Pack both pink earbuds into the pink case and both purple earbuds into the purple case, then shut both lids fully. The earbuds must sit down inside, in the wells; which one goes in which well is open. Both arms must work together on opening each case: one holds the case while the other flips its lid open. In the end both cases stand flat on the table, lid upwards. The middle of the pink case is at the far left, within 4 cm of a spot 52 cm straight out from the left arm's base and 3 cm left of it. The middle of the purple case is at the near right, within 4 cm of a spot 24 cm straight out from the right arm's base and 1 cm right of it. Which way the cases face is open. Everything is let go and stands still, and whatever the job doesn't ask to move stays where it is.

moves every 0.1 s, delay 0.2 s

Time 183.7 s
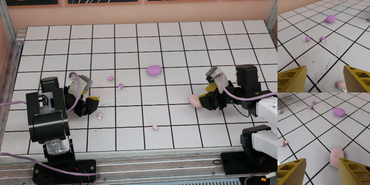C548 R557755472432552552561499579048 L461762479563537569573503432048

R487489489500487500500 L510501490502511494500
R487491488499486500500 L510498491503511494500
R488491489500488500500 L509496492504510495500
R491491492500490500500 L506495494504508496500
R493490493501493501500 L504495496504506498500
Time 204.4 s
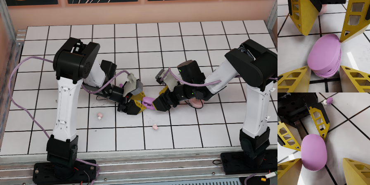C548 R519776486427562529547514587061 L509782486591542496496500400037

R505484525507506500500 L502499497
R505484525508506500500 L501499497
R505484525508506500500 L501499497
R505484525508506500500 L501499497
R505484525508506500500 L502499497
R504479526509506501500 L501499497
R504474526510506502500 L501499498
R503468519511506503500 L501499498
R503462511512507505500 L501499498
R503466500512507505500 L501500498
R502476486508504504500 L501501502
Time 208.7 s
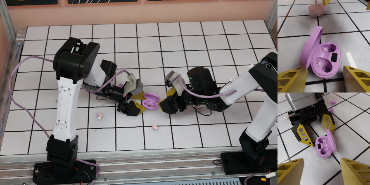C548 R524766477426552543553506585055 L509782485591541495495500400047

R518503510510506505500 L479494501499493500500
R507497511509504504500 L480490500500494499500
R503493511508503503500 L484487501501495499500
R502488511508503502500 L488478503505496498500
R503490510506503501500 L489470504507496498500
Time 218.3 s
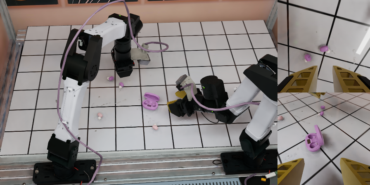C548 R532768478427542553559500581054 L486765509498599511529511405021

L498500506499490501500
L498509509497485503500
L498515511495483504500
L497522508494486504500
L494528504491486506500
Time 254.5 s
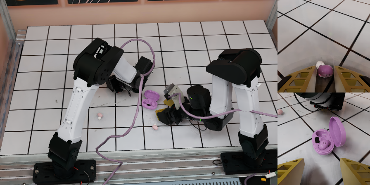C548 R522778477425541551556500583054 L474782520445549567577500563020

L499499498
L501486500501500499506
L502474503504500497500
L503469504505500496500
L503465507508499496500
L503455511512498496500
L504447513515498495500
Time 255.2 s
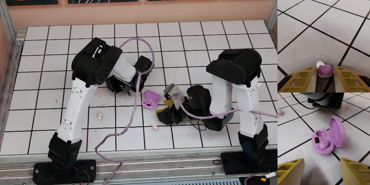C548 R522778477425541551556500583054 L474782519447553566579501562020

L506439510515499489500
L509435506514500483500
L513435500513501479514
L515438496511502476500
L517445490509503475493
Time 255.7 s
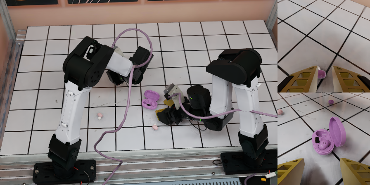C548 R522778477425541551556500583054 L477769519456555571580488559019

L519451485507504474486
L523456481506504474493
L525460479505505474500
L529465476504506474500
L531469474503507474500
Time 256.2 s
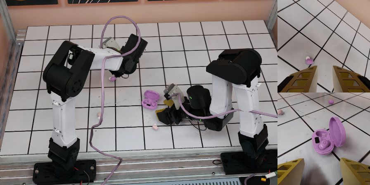C548 R522778477425541551556500583054 L482754513477563575576464554016

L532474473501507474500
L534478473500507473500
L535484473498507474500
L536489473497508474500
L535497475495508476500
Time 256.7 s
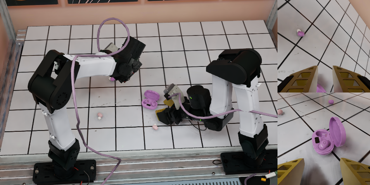C548 R522778477425541551556500583054 L493751499507571570569446548016

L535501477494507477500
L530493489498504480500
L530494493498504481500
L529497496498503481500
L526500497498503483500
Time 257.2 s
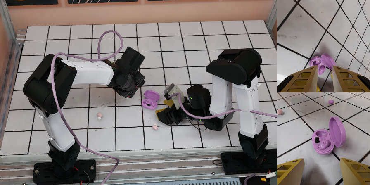C548 R522778477425541551556500583054 L500761486526580554564444553016

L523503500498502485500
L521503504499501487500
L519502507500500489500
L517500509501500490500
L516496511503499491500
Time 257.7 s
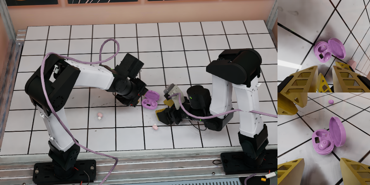C548 R522778477425541551556500583054 L504767480537583542561444556016

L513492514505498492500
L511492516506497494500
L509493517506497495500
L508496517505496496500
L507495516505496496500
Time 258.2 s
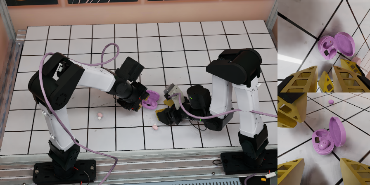C548 R522778477425542551556500583054 L506771478541583537560445558016

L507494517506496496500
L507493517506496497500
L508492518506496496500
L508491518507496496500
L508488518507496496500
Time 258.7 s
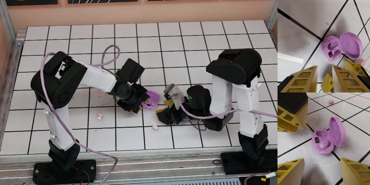C548 R522778477425542551556500583054 L506774477540585535561447559016

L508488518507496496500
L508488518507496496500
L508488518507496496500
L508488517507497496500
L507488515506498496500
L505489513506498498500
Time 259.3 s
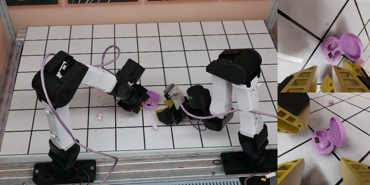C548 R522778477425542551556500583054 L506774478540584536560446559016

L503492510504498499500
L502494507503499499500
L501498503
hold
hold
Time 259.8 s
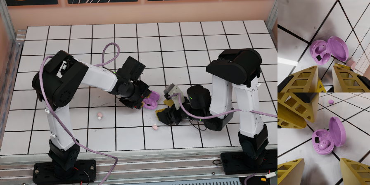C548 R522778477425542551556500583054 L508771481542581541557441558016

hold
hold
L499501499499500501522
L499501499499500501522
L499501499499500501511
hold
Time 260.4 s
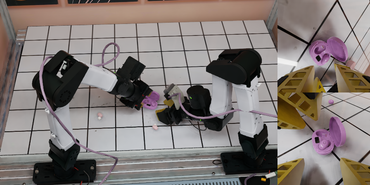C548 R522778477425542551556500583054 L508771482542581541556441558032

hold
L499501498
R499500502500503500500 L495496504506500505500
R496500505500506500500 L492492510513500508500
R497500505499505500500 L487488516518500512500
R498500507499505501500 L485484520522501514500
R500499507500504501500 L483481526524501516500
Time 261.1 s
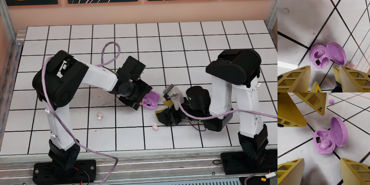C548 R521779477426542552557499582054 L506771484537581546558441556037

R500499506500504501500 L481480529524501517500
R499497506500503501500 L478481532523500518500
R499497505500503501500 L477482534522499519500
R498497504 L473485537521498521500
R499497503 L472489538520497523500
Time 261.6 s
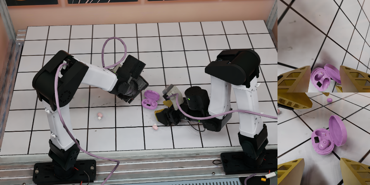C548 R522779477427543554559499581054 L499767493521574563570443543037

R499498501 L473491538518497524500
R499498500 L474491538517497524500
R499498500 L475491537515496524500
R499498500 L476492536514496524500
R499498500 L477494532512495525500
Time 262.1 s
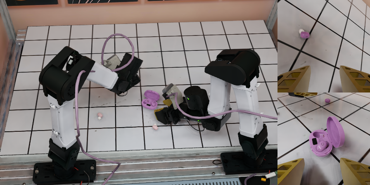C548 R521779478428543555561500580054 L488768505498565576583459538037

R499498500 L478496529511495526500
R499498500 L480498524509494526500
R500498501 L482500520508493526500
R500498501 L487497513507495519500
R500498501 L491499507504497513500
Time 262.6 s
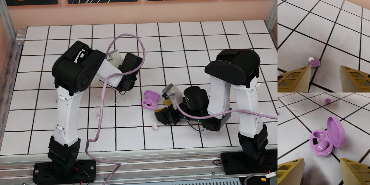C548 R521779478428543555561500580054 L479771516473553581590485540037

R500498501 L494501502503498508500
R500498501 L497504501501499505500
L498504500501499503500
R500498501 L499504500501500503500
R500498501 L499504500
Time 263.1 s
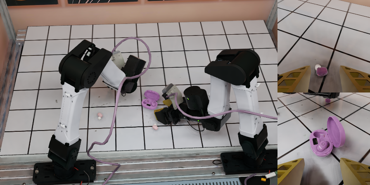C548 R521779478428543555561500580054 L477773518466549580591494542037

L499506499500500503500
L499506499
L499505499
L499505498500500503500
L499503499
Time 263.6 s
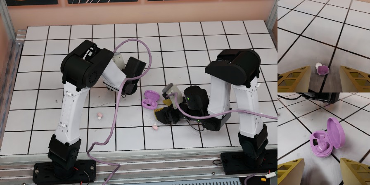C548 R521779478428542555561500580054 L477775517465549580591496542037

hold
hold
hold
hold
hold
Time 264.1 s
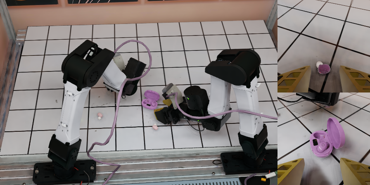C548 R521779478428542555561500580054 L476776517465550579591497542037

hold
hold
L500502498
L500502498
L499503498
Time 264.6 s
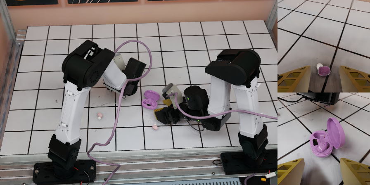C548 R521779478428542555561500580054 L476776518464548580591498542037

L499503498
L498507500498500501500
L498511501
L497512503497499501500
L499509504
L499506506499499500500
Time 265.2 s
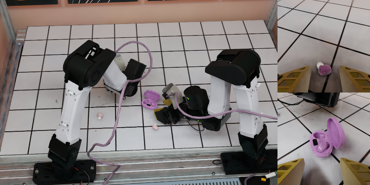C548 R521779478428542555561500580054 L476778517463549579591500542037

L500504507
L500503508500499499500
L500502508500498499500
L500501507
L499501506
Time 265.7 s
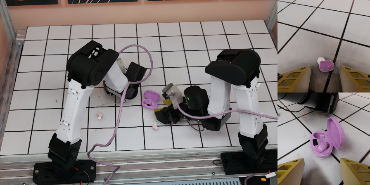C548 R521779478428542555561500580054 L476782517462550578590502542037

L498501504
L498501503
L498501503
L498501503
L498501502
L498501501
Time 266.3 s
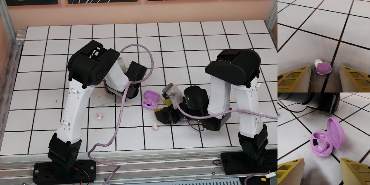C548 R521779478428542555561500580054 L476782519462549578590502543037

hold
hold
hold
L501501500499501500493
L501501500499501500493
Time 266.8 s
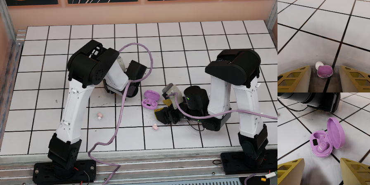C548 R521779478428542555561500580054 L475782519461550577590502544037

L501501500499501500486
L500501499499501500486
L500501499499501500488
L499500499499501500494
L500500499500500500495
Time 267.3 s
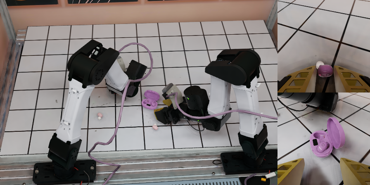C548 R521779478428542555561500580054 L476782519461550577590502544020

L500501499500500500495
L499500499500500500505
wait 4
L501488502502500498500
L503476504505500496500
L504471505506500496500
L504466506508500495500
L504470506508500496500
L503476504506500497500
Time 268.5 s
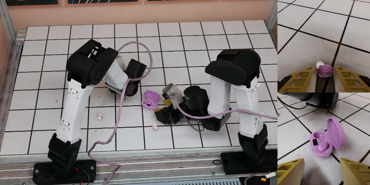C548 R521779478428542555561500580054 L476781520462551578590500543020

L502481503505500498500
L502482503505500498500
L501482503505499498500
L501482503505499498500
L502483503505499498500
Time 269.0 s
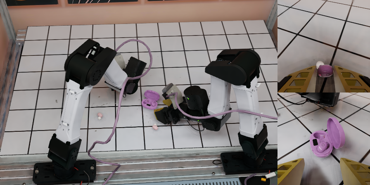C548 R521779478428542555561500580054 L476778520464550579590498543020

L501488502504499499500
L500495501
L500498501
hold
hold
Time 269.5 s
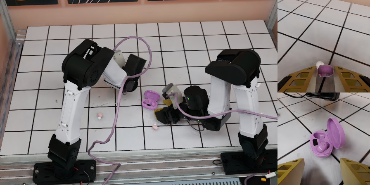C548 R521779478428542555561500580054 L477774521464548580590495543020

hold
hold
hold
hold
hold
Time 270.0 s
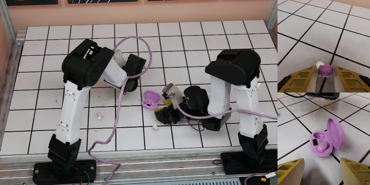C548 R521779478428542555561500580054 L476774521463547580590495544020

hold
L505494496498502493500
L510487492496503486500
L516481486494504479500
L521479480492505476500
L524487473489506475500
L525495468486507476500
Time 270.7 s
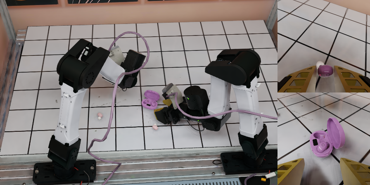C548 R521779478428542555561500580054 L479766520472551582588480542020

L529501463484508476500
L530503459483508476500
L531505457483508476500
L531506456482508476500
L530508455481508477500
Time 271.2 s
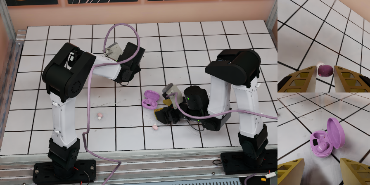C548 R521779478428542555561500580054 L488760512493562578583461539020

L530509455481508477500
L530511455480508477500
L530513456480508477500
L528515458479508478500
L525516460479507479500
